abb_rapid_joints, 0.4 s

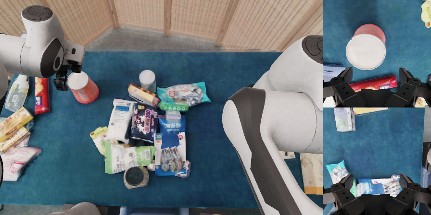R joints 1 -40 -1 -152 -1 114 45, 341 -254 309, 2 0 -100, -100 0 -2, 85. L joints 8 5 2 -132 15 137 41, 510 369 170, -2 18 -98, -100 -5 1, 85. Camera 125 -32 883, 38 3 -92, 8 -100 0
T_ROB_R: MoveAbsJ [0.7,-39.6,-1.1,-152.2,-1.0,113.5,45.0], vmax, fine, tool0;
T_ROB_R: g_MoveTo 84.9;
T_ROB_L: MoveAbsJ [7.6,5.1,2.4,-131.7,14.6,136.6,41.4], vmax, fine, tool0;
T_ROB_L: g_MoveTo 85.0;

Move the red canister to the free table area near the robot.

T_ROB_L: MoveAbsJ [7.8,9.4,2.9,-128.0,16.0,137.3,40.4], vmax, fine, tool0;
